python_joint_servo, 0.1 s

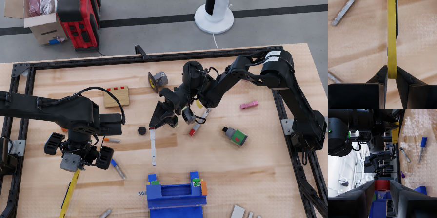R joints -28 130 56 74 -71 -91, 59 5 117, -69 72 -1, 1 0 -100, 22. L joints 5 100 63 -69 17 114, -30 222 75, -32 23 -92, 31 94 13, 10. Camera -271 -10 904, 44 -3 -90, -8 -100 -1
right.servo_j([-0.483, 2.274, 0.974, 1.285, -1.241, -1.589])
right.gripper.move(0.022)
left.servo_j([0.081, 1.743, 1.100, -1.206, 0.304, 1.994])
left.gripper.move(0.010)

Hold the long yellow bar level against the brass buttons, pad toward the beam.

right.gripper.move(0.000)
left.servo_j([0.120, 1.647, 1.075, -1.207, 0.245, 1.704])
left.gripper.move(0.000)
